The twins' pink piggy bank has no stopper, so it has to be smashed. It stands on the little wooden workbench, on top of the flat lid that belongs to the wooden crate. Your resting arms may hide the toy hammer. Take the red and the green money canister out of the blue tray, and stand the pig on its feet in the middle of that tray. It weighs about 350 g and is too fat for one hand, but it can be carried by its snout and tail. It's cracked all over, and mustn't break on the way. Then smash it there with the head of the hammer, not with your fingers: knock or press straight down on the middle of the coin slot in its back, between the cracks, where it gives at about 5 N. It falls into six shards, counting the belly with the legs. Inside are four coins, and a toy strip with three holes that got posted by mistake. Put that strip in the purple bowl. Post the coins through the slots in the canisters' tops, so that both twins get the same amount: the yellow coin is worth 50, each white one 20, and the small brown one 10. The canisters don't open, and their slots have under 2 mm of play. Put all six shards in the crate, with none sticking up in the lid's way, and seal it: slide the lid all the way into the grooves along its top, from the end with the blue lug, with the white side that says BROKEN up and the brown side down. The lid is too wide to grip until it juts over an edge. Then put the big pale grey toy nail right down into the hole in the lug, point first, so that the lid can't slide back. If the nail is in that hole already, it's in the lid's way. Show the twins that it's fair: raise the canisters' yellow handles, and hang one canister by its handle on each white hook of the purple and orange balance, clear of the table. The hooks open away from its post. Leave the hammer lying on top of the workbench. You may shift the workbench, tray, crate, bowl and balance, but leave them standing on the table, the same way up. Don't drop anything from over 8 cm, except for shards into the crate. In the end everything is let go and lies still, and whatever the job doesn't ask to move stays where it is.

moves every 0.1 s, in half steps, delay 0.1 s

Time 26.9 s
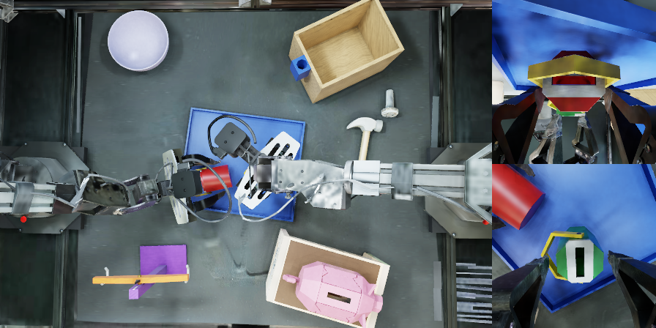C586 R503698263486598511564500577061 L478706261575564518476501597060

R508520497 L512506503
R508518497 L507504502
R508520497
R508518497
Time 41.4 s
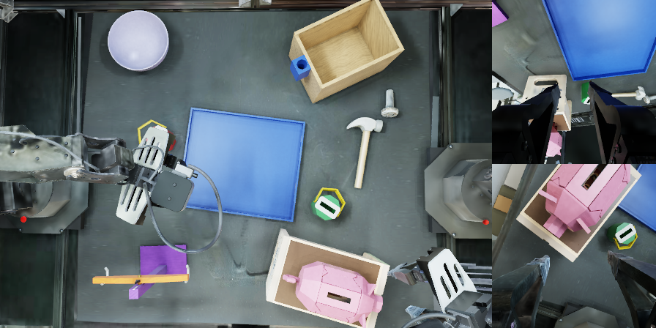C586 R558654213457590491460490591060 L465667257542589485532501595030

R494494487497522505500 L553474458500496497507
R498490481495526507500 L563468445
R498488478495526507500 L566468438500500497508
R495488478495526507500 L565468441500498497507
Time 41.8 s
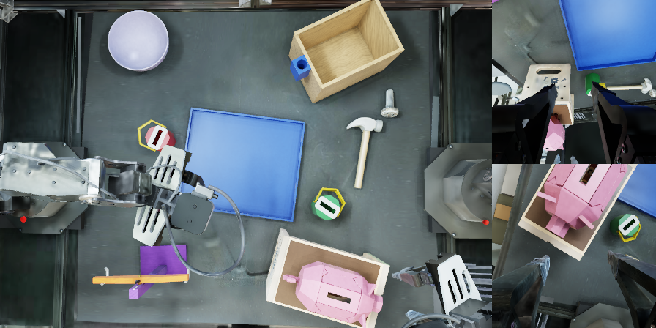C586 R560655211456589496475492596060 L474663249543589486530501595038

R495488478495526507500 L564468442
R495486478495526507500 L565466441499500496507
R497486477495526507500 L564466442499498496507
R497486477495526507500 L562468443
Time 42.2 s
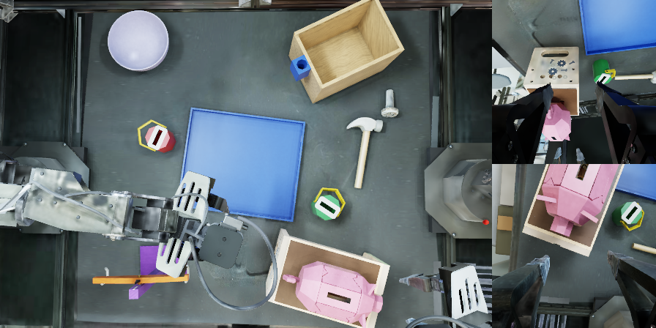C586 R561655209455589502492494599060 L484658239543589487528501596047

R495488478496526508500 L562466443500498497507
R497488480495528507500 L563464440500498497507
R497488477493526508500 L561464442
R497490480493526508500 L558470447500500497505
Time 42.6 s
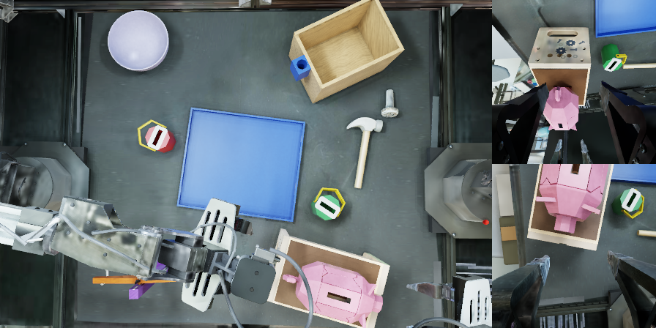C586 R562655206455589508509496599060 L494654229543590488525501597055

R494490479495524507500 L550474453499500496505
R492492481495522507500 L543480464
R492490483495518507500 L535480470499498496500
R489500489498512507500 L527488479
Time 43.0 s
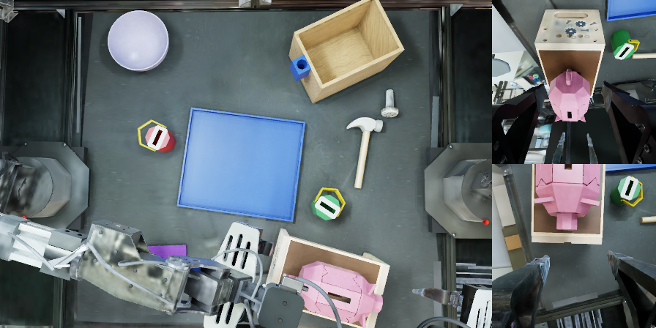C586 R563655204455588513524498597060 L501652222543590488525501597060

R485504491499506506500 L522498485
R482508494498504504500 L518500491
R483510495498504504500 L515500490
R486508498 L514494492
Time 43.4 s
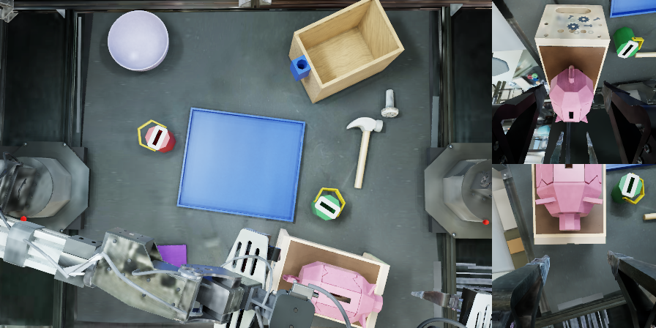C586 R562657203455588514527499596060 L504653220542590488524501597060

R484508502 L511496491
R482508504 L509496493501502494500
R481506502 L508502494
R483502501 L505502493
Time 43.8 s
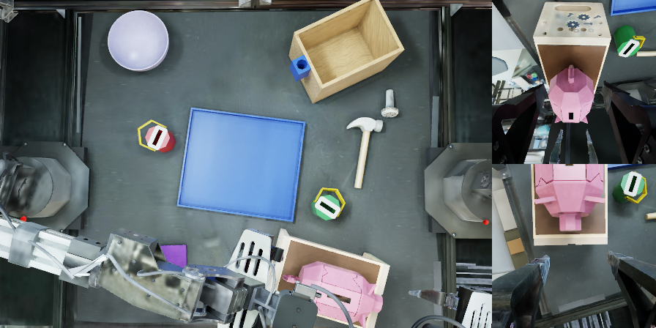C586 R562658203455588513528500596060 L505654220543589489524501597060

R487500500 L503500495
R487498500 L502500496
R488500501 L502498496
R490498500 L502498496
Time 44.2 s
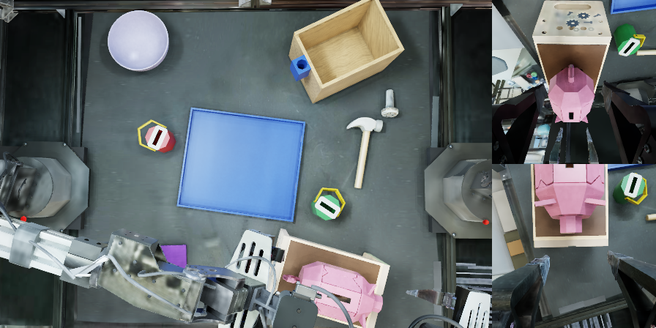C586 R561659203454588514528500596060 L505654219544589489524501597060

R494498499 L502498496
hold
hold
hold
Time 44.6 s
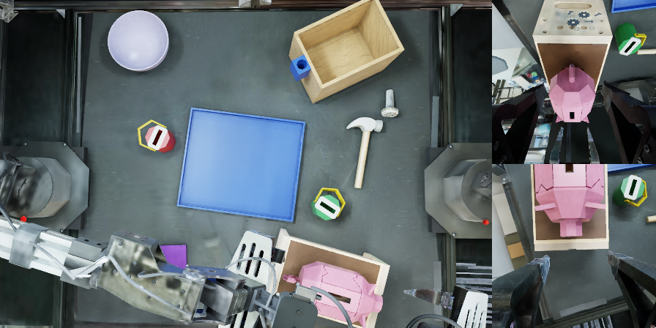C586 R560659203454587514529500596060 L506655219544589489524500597060

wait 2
R487514500 L509516495500500503500
R476530496500502500500 L518530491
R480526498 L517526492
R484528502 L517518489
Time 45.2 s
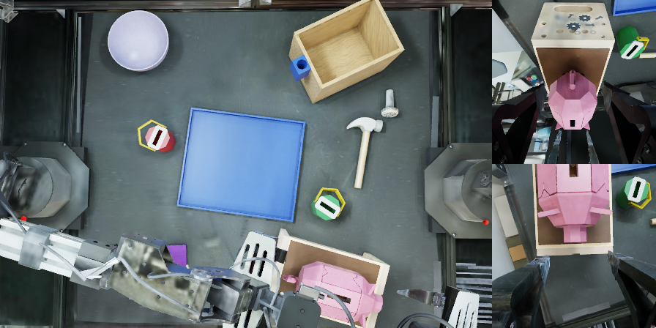C586 R557661202453587514530500596060 L507659218542590489524500597060

R487530503 L521516491
R487526503 L519514492
R490522503502502499495 L519510495498500497495
R492520503502500499495 L518506496499500496495
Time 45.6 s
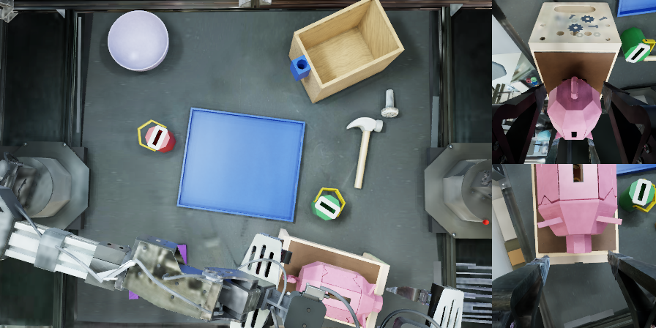C586 R555665202454587514530500595059 L509663217542590489525501597059

R494520505502500499493 L516504495499500496494
R497514505 L513500497
R498516504502500499494 L512500496499500498494
R497516502 L512502496
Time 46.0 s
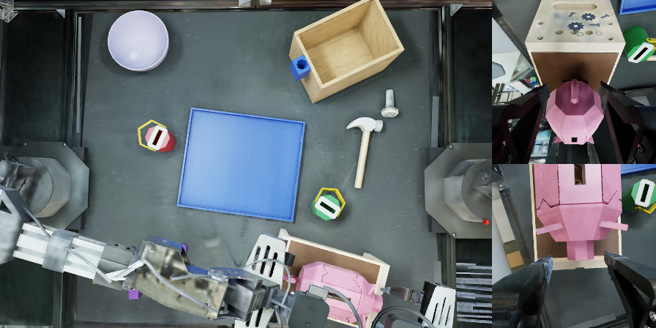C586 R553668202454587515530500595051 L510665217543590489525500597052

R497512505 L512498496
R498510504 L510494497
R498510504 L510494497
R500510503500500500495 L510494497498500497495
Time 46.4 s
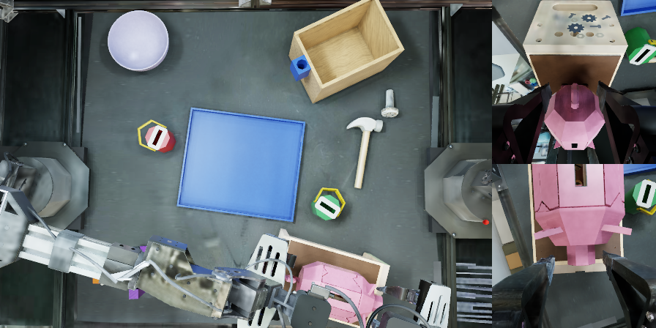C586 R552669202454587515531500595049 L511667217542590489525500597049

R501506504500500500495 L509492498498500497495
R502504503502500499490 L507490499498500497490
R502502503502500499490 L506490501499500498490
R502502503502500499490 L506490501500500497490
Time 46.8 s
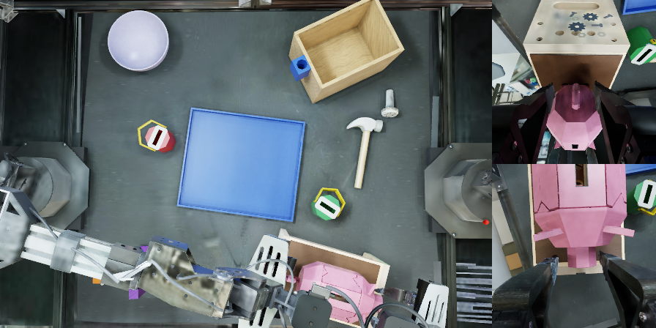C586 R552670203454587515530500595039 L511668216542590488525501597039

R504502502500500500490 L506488501499500496490
R503502500500500500490 L506490501500500497490
R503500500500500500490 L503494500499500498490
R502500503500500500490 L501496502500500500490
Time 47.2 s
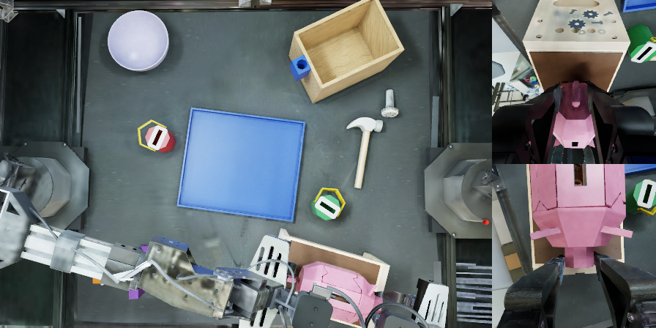C586 R552670203454587515531500595028 L512667216543589488525501597024

R503500500500498500495 L500498503500500500490
R501500502500500500495 L500498500500500500491
R500500500500500500495 L500500500500500500493
R502500499500500500505 L501500502500500500495
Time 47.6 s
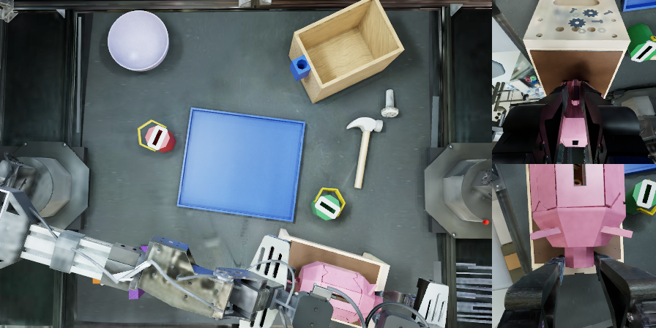C586 R552670203454587515531500595028 L512667216543589488525501597010

L499500498500500500495
L500500500500500500495
L500500500500500500495
R499482498498500501500 L499486498499500498505
R498466497497500502500 L500468500
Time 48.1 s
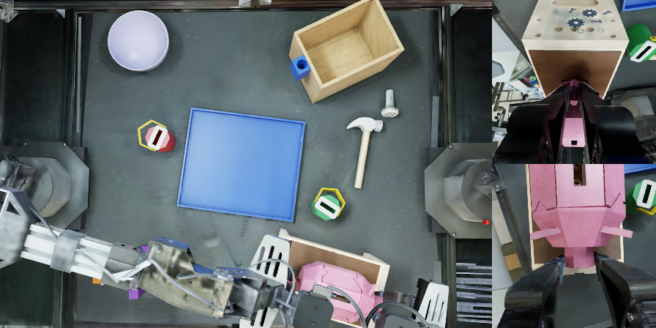C586 R552670203454587515531499595028 L512667216543589488524501597007

R486456514497498502500 L484462518
R472452529494498502500 L469458532499498498500
R458466551494498502500 L454466552500496497500
R451482561 L447482559500496500500
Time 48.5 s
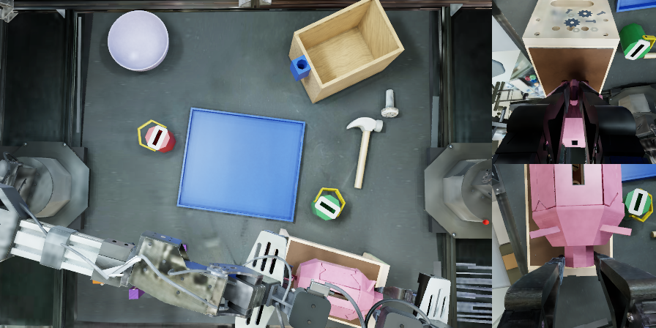C586 R550666207453587515528499596028 L510663220543589488524501597007

R461492551498500501500 L457492552
R462494553498498501500 L457494552500496500500
R457496559 L452498556499494498500
R463496550 L460496547
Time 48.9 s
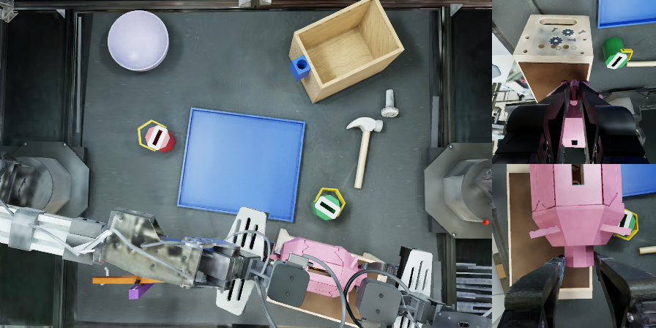C586 R543664217453587514527499596028 L502661229543590490522501598007

R462494553497498502500 L457498549
R458494556 L452498553500496500500
R463494550 L460498547
R460498549497500502500 L458502551500494500500
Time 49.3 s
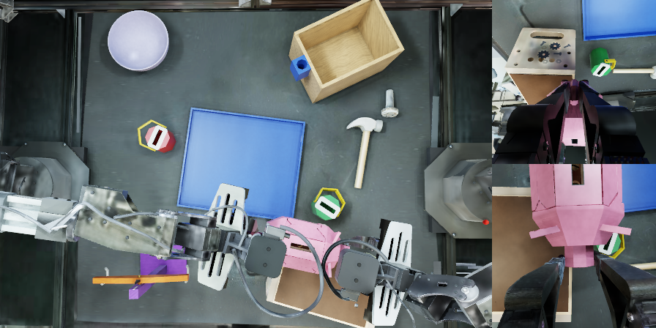C586 R537664227453587513525499597028 L496661238544589491520500598008

R452500553498496501500 L454506552
R457500546 L458506543
R460512549497500500500 L459518548500496500500
R458522551497498500500 L456524547499496498500
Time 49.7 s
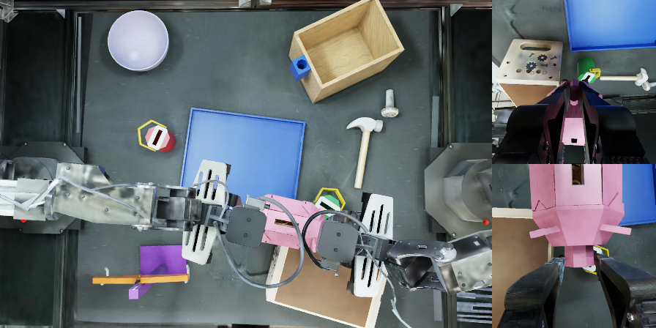C586 R531666236452587512522498597028 L489662246544589492518500598008

R463522544 L463524540
R465534546496500501500 L465536543500494500500
R465548543 L464550541
R470542536 L470544534
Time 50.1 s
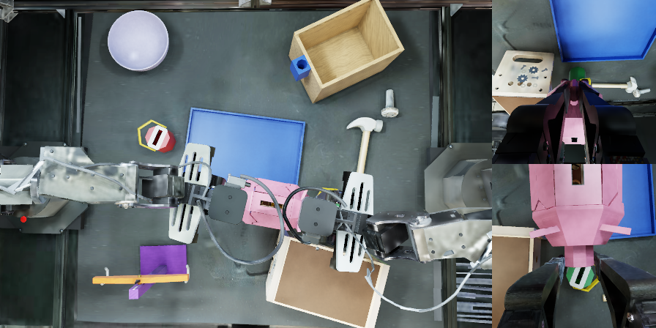C586 R525670244452587511520499598028 L483666253545589493516500599007

R470544539498500501500 L472548535498496501500
R468552540 L468556538498494501500
R473542537 L474548531
R471542538498500501500 L472552535
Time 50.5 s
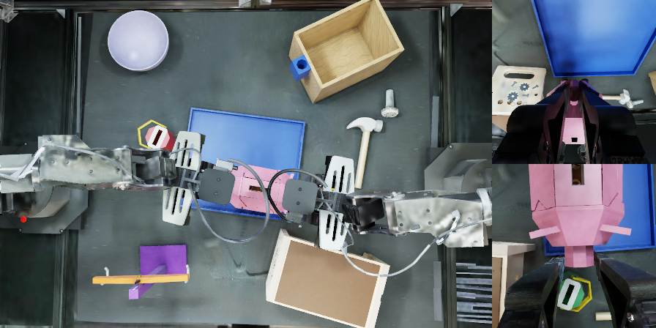C586 R520679250452587510519499598028 L479674259544589493515500599007

R468550540497498500500 L468558538498494501500
R471542538 L472552532498494501500
R467542539498500504500 L470556534498494501500
R466540537 L469560532
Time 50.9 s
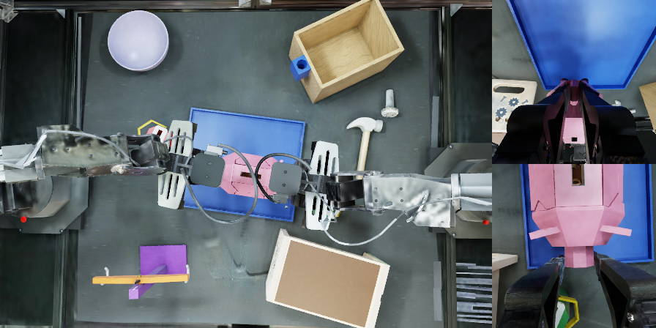C586 R516687257453588509517499598028 L474682265545589494514500599007

R468534533 L472556529498494504500
R475532527498500504500 L479554525498494504500
R479530522 L481550518498496504500
R481526518 L483548514498496504500
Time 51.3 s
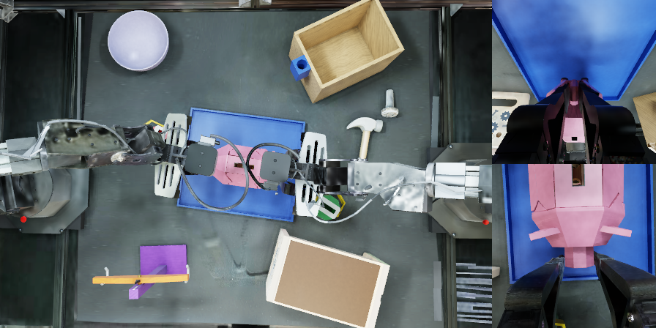C586 R513694262453588509516499599028 L471689270545589495513499599007

R483516514 L486538511497496502500
R489516509 L488536504
R491512507 L490534503
R491512505 L491532502498496504500
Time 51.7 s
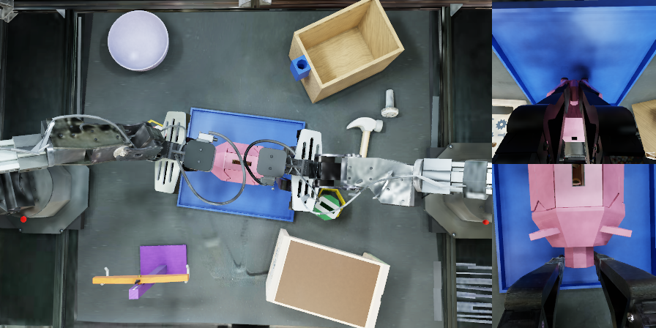C586 R512699263453588509517499599028 L470694271545589495512500599007

R491512505 L491530502
R492506503 L490526500
R491506505 L493526501
R491508502 L497524502
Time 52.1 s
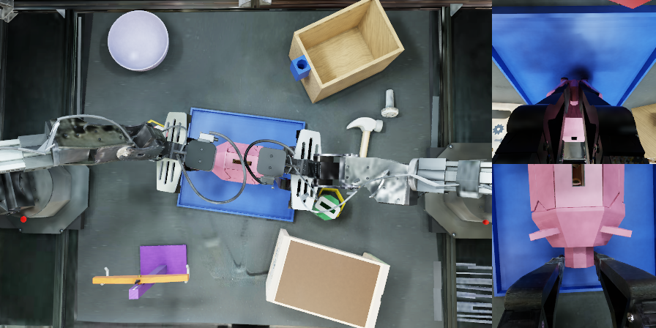C586 R512701264453588509517499599028 L470696271545589495512500599007

R491504502 L496520501
R491498502 L496514501
R491494502 L496512501
R491496502 L496512501
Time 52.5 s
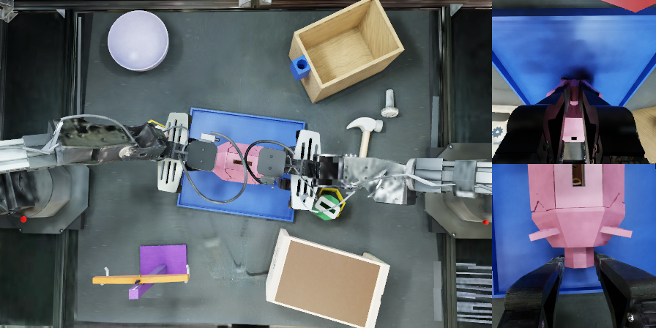C586 R512703264453588509516499599028 L470697271545589495512500599007

R491496502 L496512501
R491496502 L496512501
R492496503 L494510499
R492494503 L496508501
R494494502 L494506499
R494494502 L496506498
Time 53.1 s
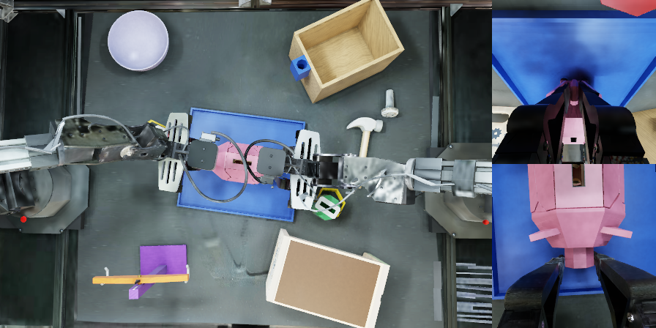C586 R512703264452587508517500599028 L470698272544589495511500599007

R496494501 L496504498
R496496501
R496496501
R497496502
R498498501
R497496502
R497496502
R497496500
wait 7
R500500500 L501502502
R500504500 L501502502
L503504500
R500506500 L503506500
R500508500 L501504502
